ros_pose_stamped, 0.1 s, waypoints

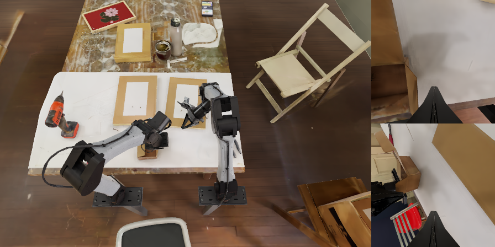R 320 -62 68, -41 71 -58, 30 -49 -82, 0. L 219 42 75, 16 -19 -97, 3 -98 20, 0. Camera -160 -49 1002, 47 -2 -88, -2 -100 2
right_pose: {position: {x: 0.3199, y: -0.0622, z: 0.0680}, orientation: {x: -0.856, y: -0.235, z: 0.116, w: 0.446}}
right_gripper: {position: 0.0000}
left_pose: {position: {x: 0.2193, y: 0.0420, z: 0.0748}, orientation: {x: 0.992, y: 0.025, z: 0.076, w: 0.100}}
left_gripper: {position: 0.0000}

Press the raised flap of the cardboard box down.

right_pose: {position: {x: 0.3208, y: -0.0623, z: 0.0680}, orientation: {x: -0.855, y: -0.237, z: 0.112, w: 0.446}}
left_pose: {position: {x: 0.2193, y: 0.0420, z: 0.0748}, orientation: {x: 0.992, y: 0.025, z: 0.078, w: 0.100}}
